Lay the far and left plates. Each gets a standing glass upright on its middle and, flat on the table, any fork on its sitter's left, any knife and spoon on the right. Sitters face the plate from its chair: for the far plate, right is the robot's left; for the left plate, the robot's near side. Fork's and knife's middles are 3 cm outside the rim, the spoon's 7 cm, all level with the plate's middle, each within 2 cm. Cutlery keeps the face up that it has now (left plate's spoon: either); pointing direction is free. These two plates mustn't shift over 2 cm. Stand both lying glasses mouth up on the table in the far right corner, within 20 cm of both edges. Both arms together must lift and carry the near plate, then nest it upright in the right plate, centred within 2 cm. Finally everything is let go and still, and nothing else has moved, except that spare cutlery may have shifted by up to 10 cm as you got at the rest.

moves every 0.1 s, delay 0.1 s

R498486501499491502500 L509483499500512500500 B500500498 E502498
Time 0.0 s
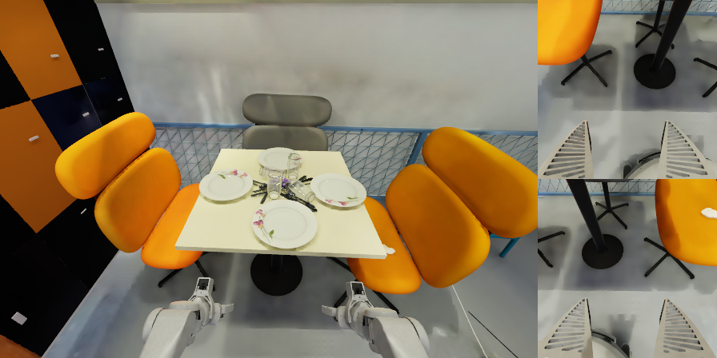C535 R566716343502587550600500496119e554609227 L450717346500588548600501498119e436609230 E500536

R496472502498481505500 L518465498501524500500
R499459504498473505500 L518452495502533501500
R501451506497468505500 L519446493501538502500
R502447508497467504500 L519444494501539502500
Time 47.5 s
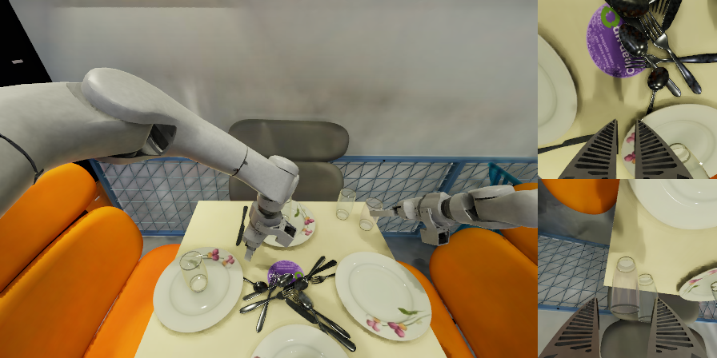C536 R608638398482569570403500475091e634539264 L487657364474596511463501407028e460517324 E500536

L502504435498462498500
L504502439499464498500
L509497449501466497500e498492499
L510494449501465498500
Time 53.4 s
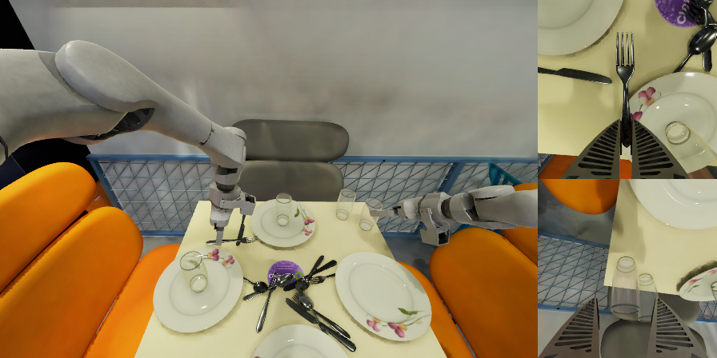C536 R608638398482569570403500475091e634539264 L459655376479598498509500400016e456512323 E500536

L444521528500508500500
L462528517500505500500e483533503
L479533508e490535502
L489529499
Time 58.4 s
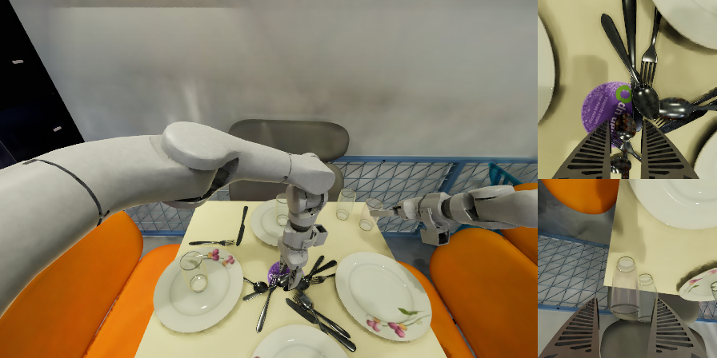C536 R608638398482569570403500475091e634539264 L518669350490599495539500408051e480531319 E500536

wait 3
L500500500500500500495
L500500500500500500495
L500500500500500500494
L500500500500500500494
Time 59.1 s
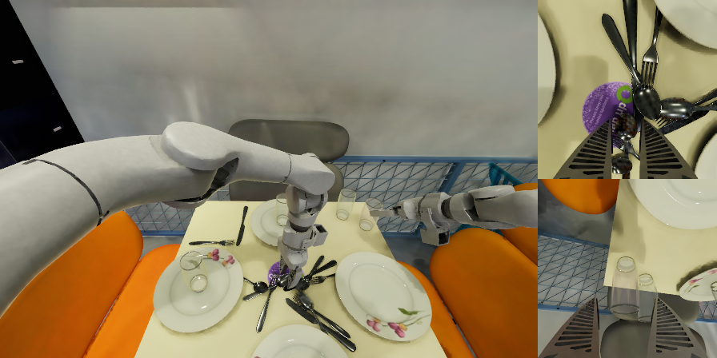C536 R608638398482569570403500475091e634539264 L517670350490599496539500408046e480531319 E500536

L500500500500500500494
L500500500500500500494
L500500500500500500494
L500500500500500500494
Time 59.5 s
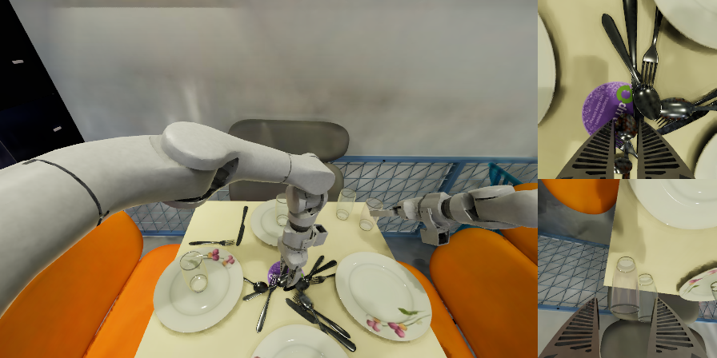C536 R608638398482569570403500475091e634539264 L517670350490599496539500408036e480531319 E500536

L500500500500500500494
L500500500500500500495
L500500500500500500495
L499498495500500500507
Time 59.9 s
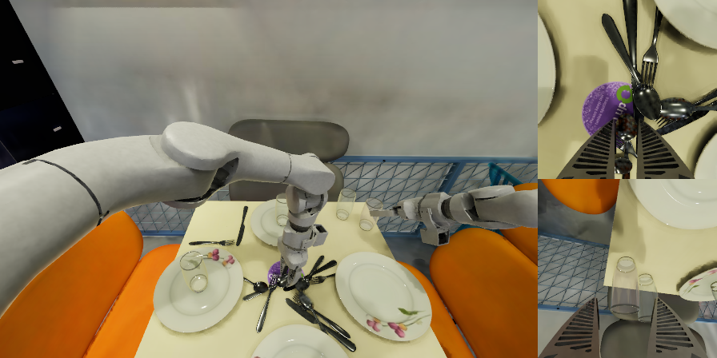C536 R608638398482569570403500475091e634539264 L517670350490599496539500408034e480531319 E500536

L498495490
L497485484
L494477482e485475505
L494474489e492470502
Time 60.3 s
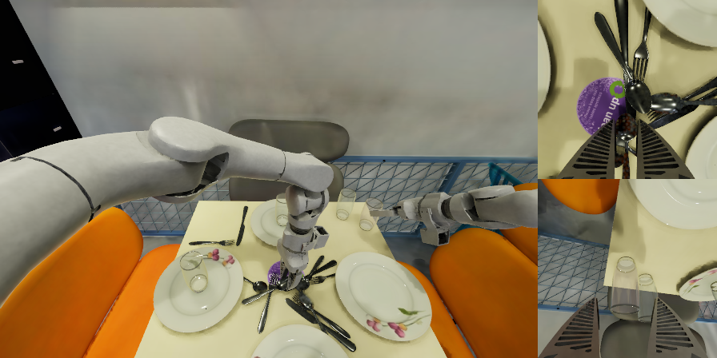C536 R608638398482569570403500475091e634539264 L517667346490599496539500408034e476529321 E500536

L499471503
L501483504
L500493501
L500498498
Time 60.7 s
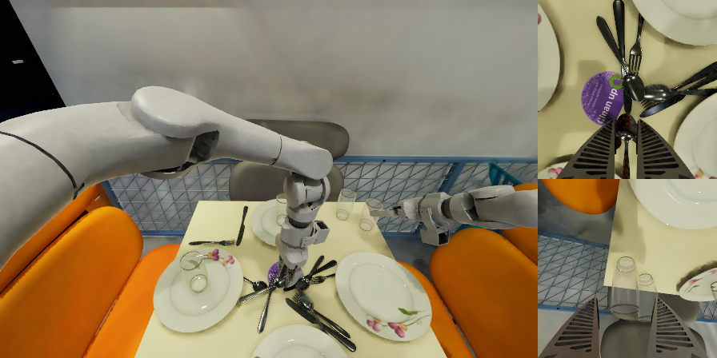C536 R608638398482569570403500475091e634539264 L515659344490599496539500408034e473521321 E500536

L500498498
L501498498
L501498498
hold
hold
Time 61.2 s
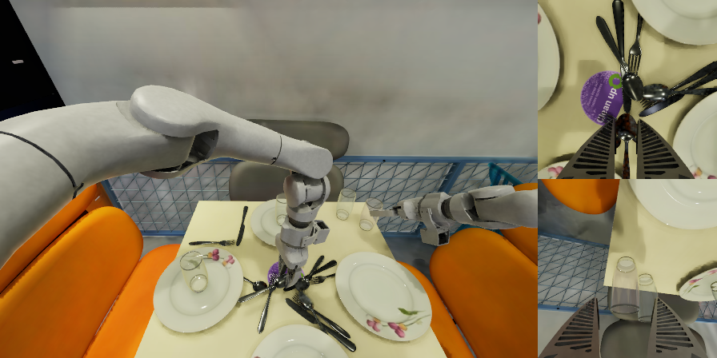C536 R608638398482569570403500475091e634539264 L515659343490599496539500408034e472520322 E500536

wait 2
L487495487500503500500
L474491473500506500500
L464488464500508499500
L458487460500509499500e456469500
L455489457500510499500e459470496
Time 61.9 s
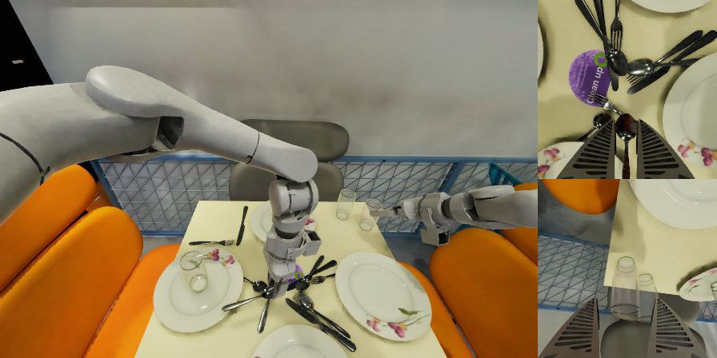C536 R608638398482569570403500475091e634539264 L504655331489599496529500404034e460514323 E500536

L458489459501510499500
L457495458501510499500
L457500456500509499500
L458507454500509499500
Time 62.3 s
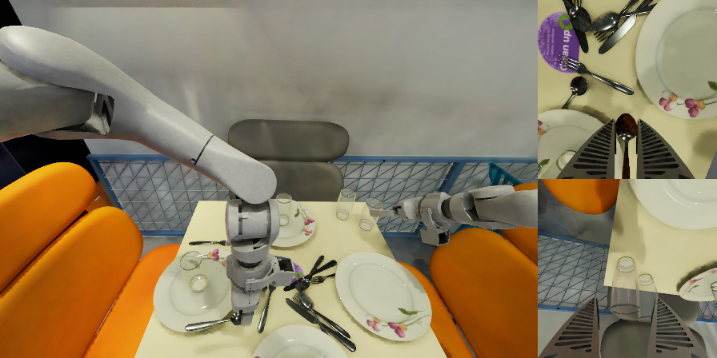C536 R608638398482569570403500475091e634539264 L485652314489599498515500401034e443507322 E500536

L459512455500509499500
L464519457499509499500
L468524460499508499500
L480526472499504499500
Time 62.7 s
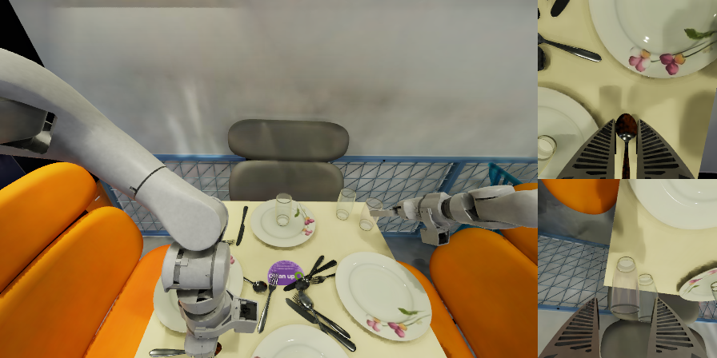C536 R608638398482569570403500475091e634539264 L467658298489599501500501400034e431511321 E500536

L492527483
L499522492
L500516496
L501509498
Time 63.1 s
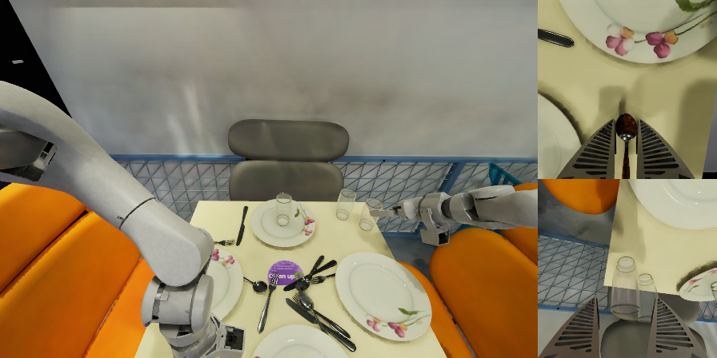C536 R608638398482569570403500475091e634539264 L463667292489599500498500400034e428519321 E500536

L500504498e498508500
L500502499
hold
hold
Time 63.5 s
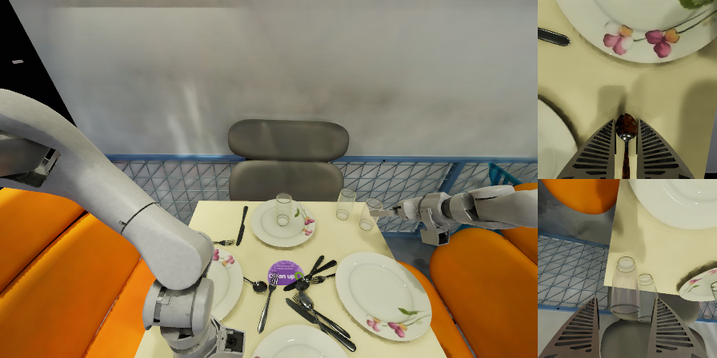C536 R608638398482569570403500475091e634539264 L463669292490599500498500400034e427522321 E500536

hold
hold
hold
hold
L500500500500501500514
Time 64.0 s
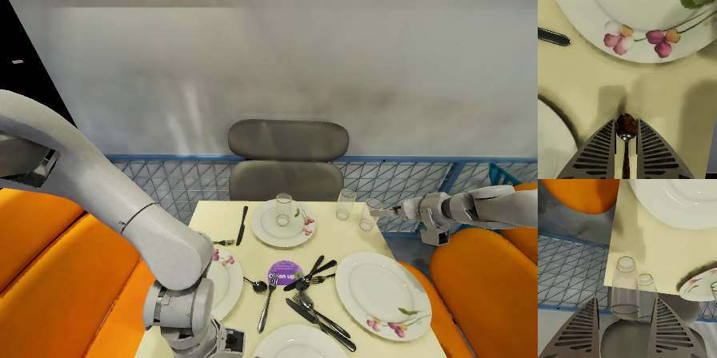C536 R608638398482569570403500475091e634539264 L463669292490599500498500400034e427522321 E500536

L500500500500501500513
L500491499500500500508
L501483499
L513473511500496499500
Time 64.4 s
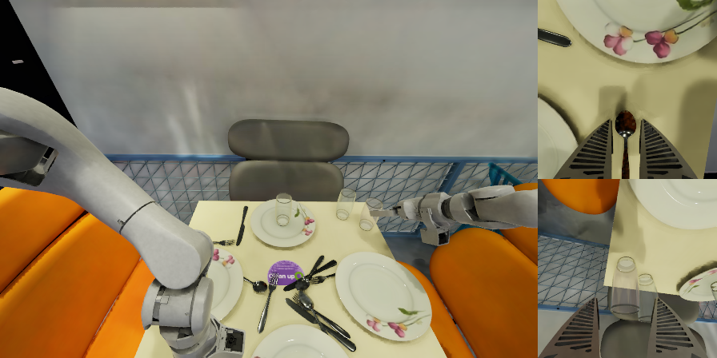C536 R608638398482569570403500475091e634539264 L463667292490599500498500400045e427520321 E500536

L524467522500491497500
L537479537501485495500
L548493545502481494500
L554499548503479493500
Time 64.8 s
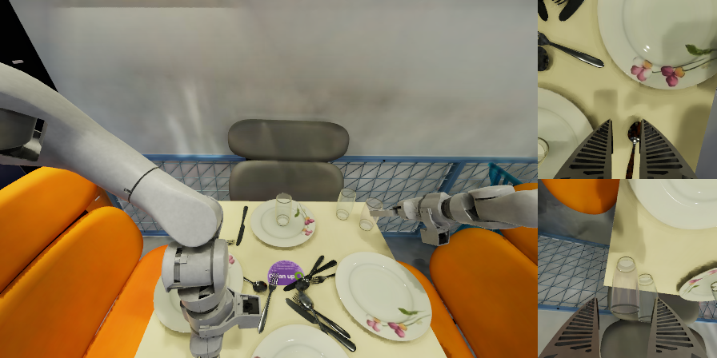C536 R608638398482569570403500475091e634539264 L475657301495600499514499401045e428512320 E500536

L554500546503479493500e513510506
L554500546503480493500e515513507
L552502543502480493500
L553501544503479493500
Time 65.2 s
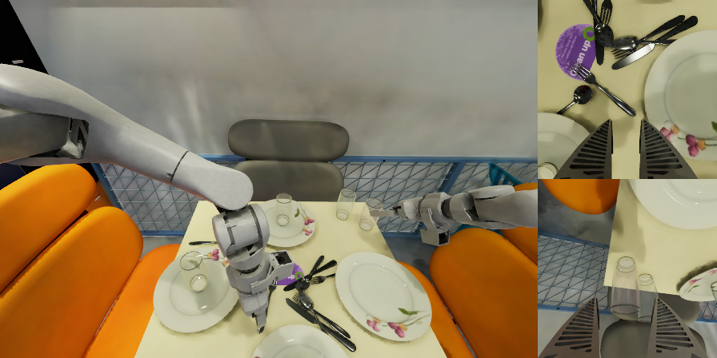C536 R608638398482569570403500475091e634539264 L498657320505600502543500410045e435515322 E500536

L554500545504479494500
L553501544505480495500
L553501543505481495500
L542501532504485496500
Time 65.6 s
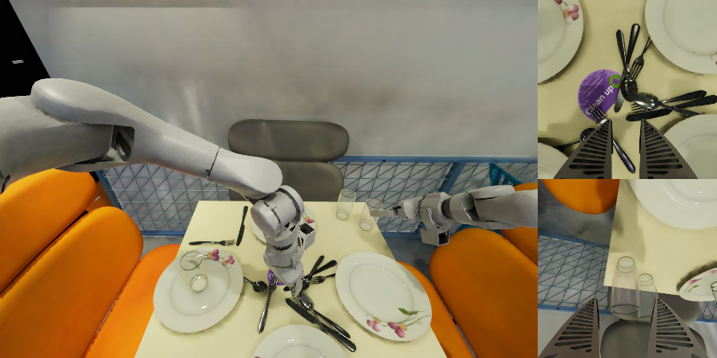C536 R608638398482569570403500475091e634539264 L520656339511599511568500426045e445519324 E500536

L531501523503489497500
L517501510501494498500
L507500502e509496500
Le506494499
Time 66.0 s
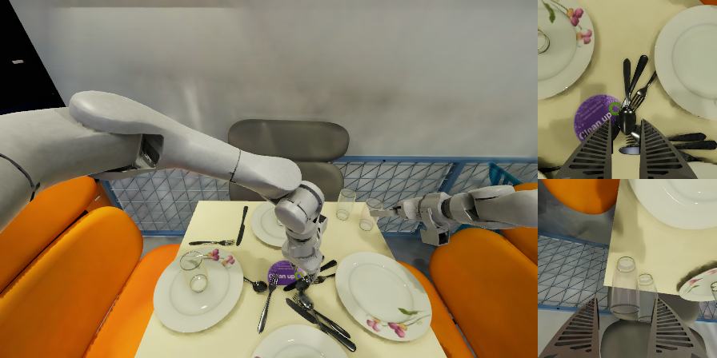C536 R608638398482569570403500475091e634539264 L530657346513598516577500436045e452522325 E500536

L501498502
hold
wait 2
L500514500500500500506
L501528500500500500507
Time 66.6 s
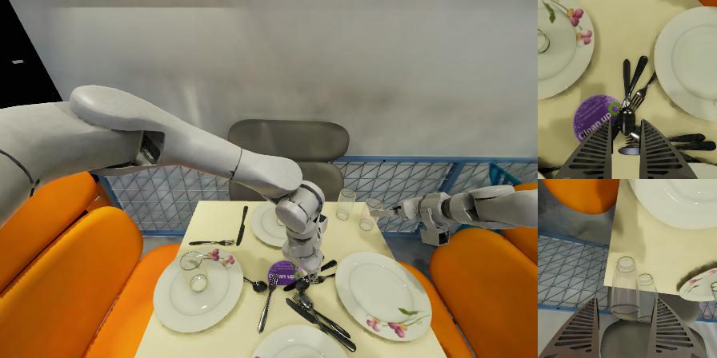C536 R608638398482569570403500475091e634539264 L530657346513598516577500436046e454521325 E500536

L501531499
L501527498
L501519499
L501514500e509504499
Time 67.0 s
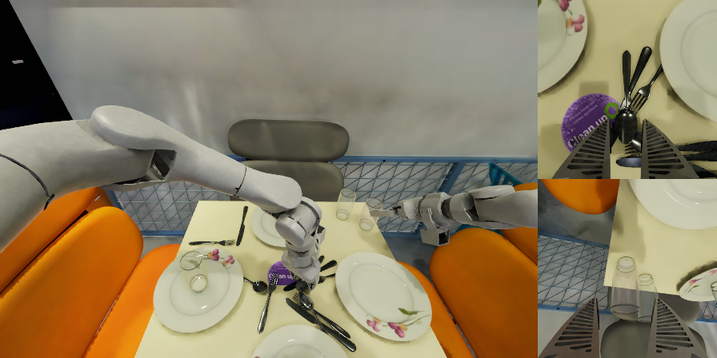C536 R608638398482569570403500475091e634539264 L531667346513598516577500436051e456527325 E500536

L500507500e507500499
L501500502
hold
hold
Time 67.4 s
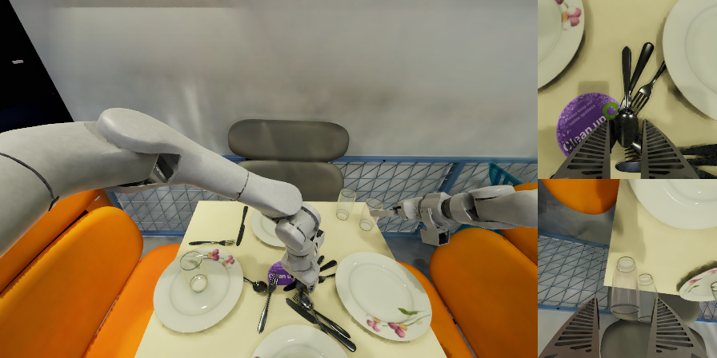C536 R608638398482569570403500475091e634539264 L531670346513598516577500436051e458528325 E500536

hold
L501500500500501500495
L501500500500500500495
L499500501500500501494
L499500501500500501494
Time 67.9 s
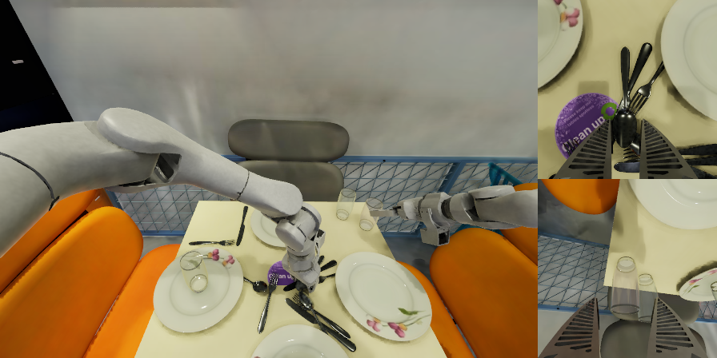C536 R608638398482569570403500475091e634539264 L531670346514598516577499436046e458528325 E500536

L499500500500500500494
L499500499500500500494
L500500500500500500494
L500500501500500500494
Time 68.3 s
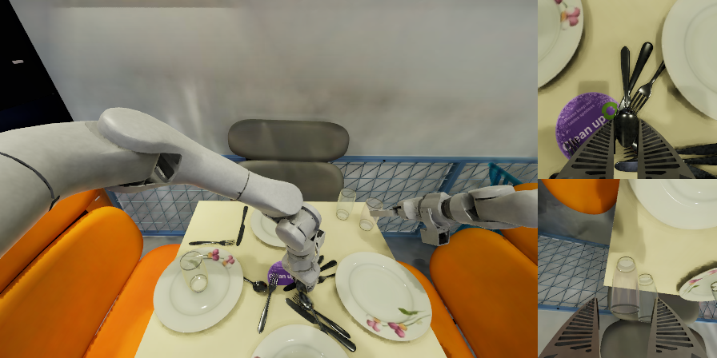C536 R608638398482569570403500475091e634539264 L531670346513598515577500436037e459528325 E500536

L500500501500500500495
L500500500500500500495
L501491499500500500507
L501482499
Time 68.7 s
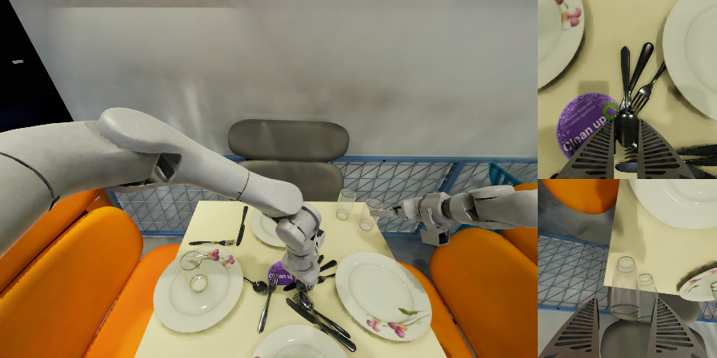C536 R608638398482569570403500475091e634539264 L531670346513598516577500436037e458527325 E500536

L501472500
L500468501
L500479502
L499492502
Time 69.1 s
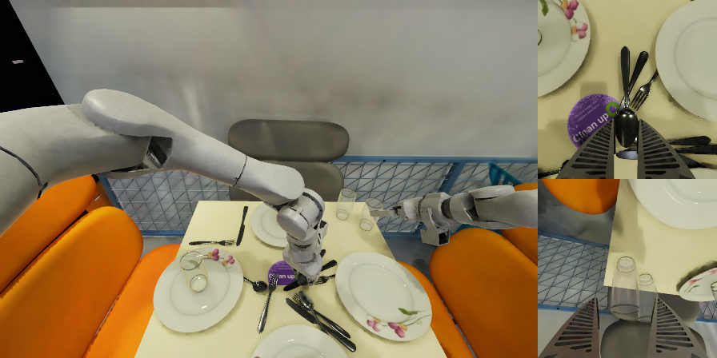C536 R608638398482569570403500475091e634539264 L531660346513598516577500436037e456522325 E500536

hold
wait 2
R491501494496506499494 L482495506500496500500
R483501488493512498494 L464492513500492500500
R469498484490517498488 L449490522500488500500
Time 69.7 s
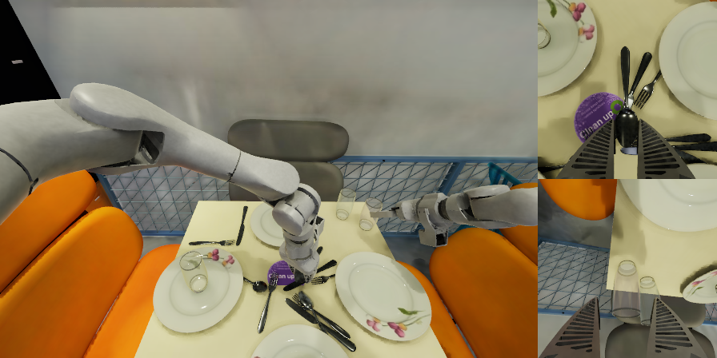C536 R607640396488572568402500482087e634538265 L526658347512598516579500438037e452520325 E500536

R463498481487520499488 L441488526500486500500
R458501479486520500488 L439489531501485500500
R460504479486521500488 L440490533501485500500
R461509478487521502488 L443494536500485499500
